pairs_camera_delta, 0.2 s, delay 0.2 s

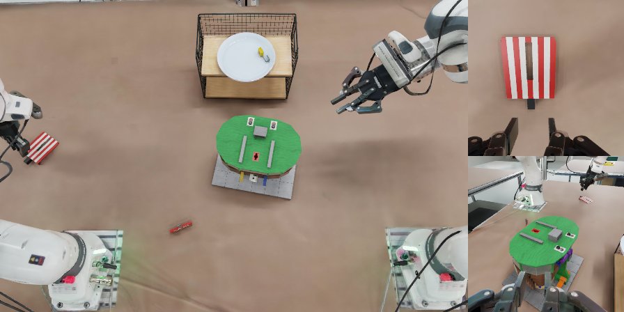R 277 -134 867, -80 43 41, -33 -89 30, 23. L -693 -19 1060, -17 57 80, 83 53 -20, 35. Camera 1065, -3 -32 -95

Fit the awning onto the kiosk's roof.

R: position x=+0 y=+0 z=+0 grip=+1 | L: position x=-12 y=-9 z=+1 rotation rx=-0.5 ry=-0.5 rz=+1.8 grip=-1
